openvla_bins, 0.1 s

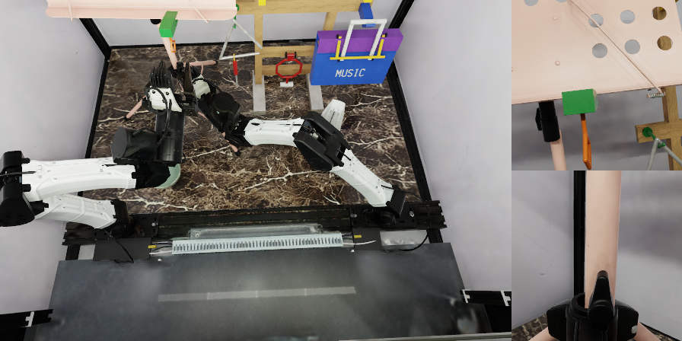R -215 -276 828, -66 -75 8, 74 -63 24, 19. L -166 -212 577, 7 -100 4, 99 7 8, 44. Camera 878, -1 -38 -92

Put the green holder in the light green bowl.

128 128 128 128 128 128 0 128 128 128 128 128 128 117
